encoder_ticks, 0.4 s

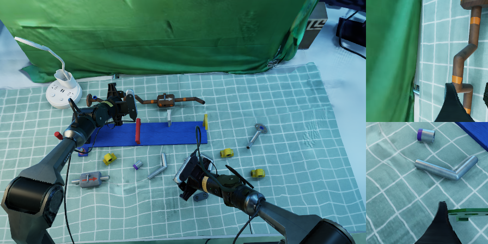R joints 40 88 -34 -71 -14 58, 256 -43 69, 40 58 -71, 82 -57 -1, 52. L joints -16 111 -82 -16 19 91, 522 153 108, 67 -25 -70, -74 -8 -67, 35. Camera 48 -27 902, 43 -3 -90, -3 -100 2
2498,3050,1663,1242,1885,2704,52,1870,3315,1109,1864,2268,3084,35

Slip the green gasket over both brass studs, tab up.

2498,3040,1657,1221,1890,2724,39,1870,3315,1109,1864,2268,3084,35
